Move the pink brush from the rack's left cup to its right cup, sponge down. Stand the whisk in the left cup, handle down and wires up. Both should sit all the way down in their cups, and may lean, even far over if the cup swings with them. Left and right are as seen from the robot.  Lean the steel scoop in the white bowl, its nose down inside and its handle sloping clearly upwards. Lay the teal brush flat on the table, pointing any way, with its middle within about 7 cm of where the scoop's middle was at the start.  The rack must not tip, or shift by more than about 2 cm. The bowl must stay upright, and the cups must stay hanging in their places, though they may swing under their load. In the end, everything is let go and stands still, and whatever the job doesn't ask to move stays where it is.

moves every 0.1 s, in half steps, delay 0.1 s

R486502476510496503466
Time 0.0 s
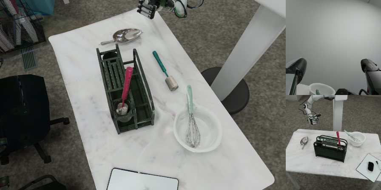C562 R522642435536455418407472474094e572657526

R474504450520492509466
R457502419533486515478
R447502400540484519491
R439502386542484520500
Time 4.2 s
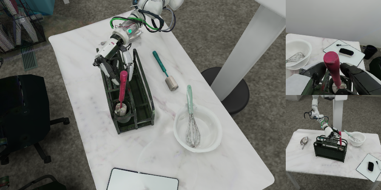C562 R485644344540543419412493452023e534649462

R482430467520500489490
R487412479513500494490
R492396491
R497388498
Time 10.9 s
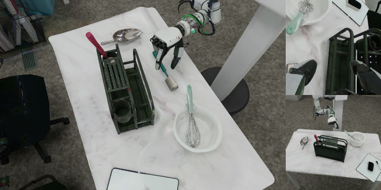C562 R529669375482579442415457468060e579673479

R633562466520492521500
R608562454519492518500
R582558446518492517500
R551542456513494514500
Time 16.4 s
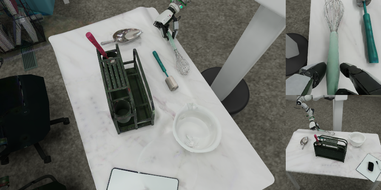C562 R543719458523577441407501465021e556635538

R501560505
R502554504
R502530504
R501512503
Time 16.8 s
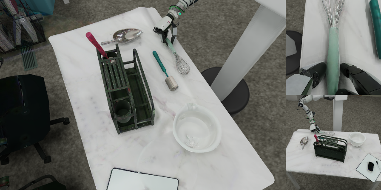C562 R543729459523577441406500465021e560642536

hold
hold
R504498498
R504498498
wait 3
R501500498498498499540
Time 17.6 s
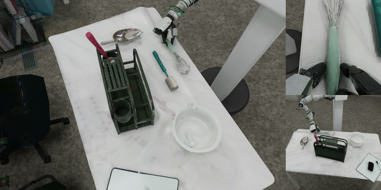C562 R543730459523578441407500464021e560643535

R500500500500498500540
R497502501502500501540
R500500500500500500540
R500470500500500500531
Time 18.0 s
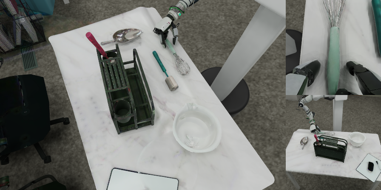C562 R543730459523577441407500464052e560642536

R500440500500500500521
R503434488508504507513
R509444477520508514509
R518464464522512513506
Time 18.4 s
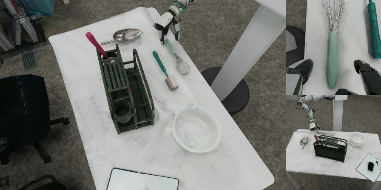C562 R543721459518583448407498464072e559638538

R518482462522514513505
R518492462524514514505
R513492461527514518500
R513494457528514519500
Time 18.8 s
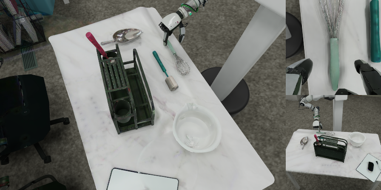C562 R546719453503595468405492470074e571646535

R516496456531514518500
R519494451539514516500
R521496448545512514500e619560375
R522490434549508512500
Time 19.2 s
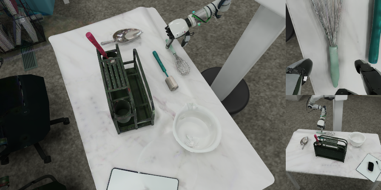C562 R549718445486599499404487474074e592660518

R525490433558504508500
R523486425558498504500
R522488427557492501500
R516492445544492500500
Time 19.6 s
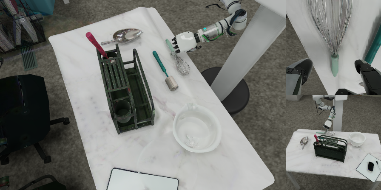C562 R554716432480590540405493468074e609665488

R511496460532494500500
R505500487518498501500
R500500496
R498500503
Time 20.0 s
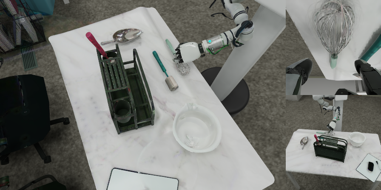C562 R556715425478581555407500464074e612663471

hold
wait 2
R495518497501508498500
R488538493501518498500
R489548496502514501500
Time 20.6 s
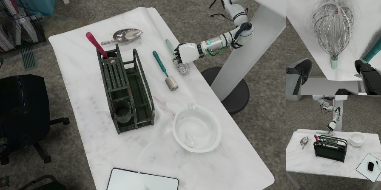C562 R555717424481581556405500468074e611663469

R495548501503504502500
R500546504e470512487
R499540502e469512486
R491514499
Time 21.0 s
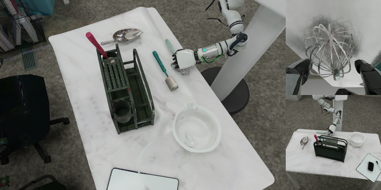C562 R555727424485581557404501473074e606664464

R495502497
hold
hold
hold
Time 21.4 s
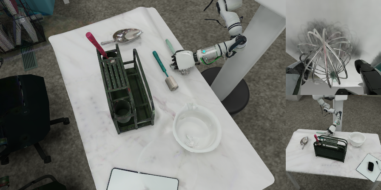C562 R554728424483580557404500472074e604664463

hold
R500500500500502500460
R500500500500500500460
R501500498500500500460
R500502500500500500460
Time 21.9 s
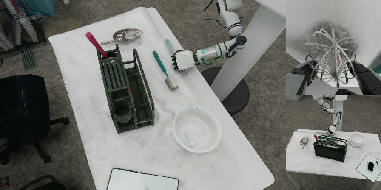C562 R554728424483580557404500472049e604664463

R500502500500500500460
R501500498498500499460e485506498
R499468497498500499460e487508506
R496434495
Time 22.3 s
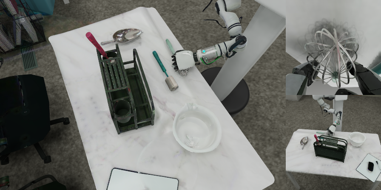C562 R554728424484580558404501472048e603665463

R485406478486500496490
R481396466477498491490
R467386446465496489490
R459380432460496486490e469502470
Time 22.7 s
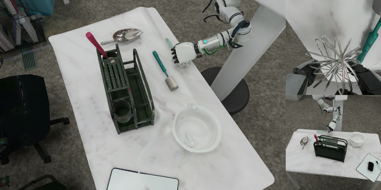C562 R551709420485585551405503469046e603665464

R452376423455496481490e459494444
R449372420452496479490
R450374422450496478490
R451376425450496478490
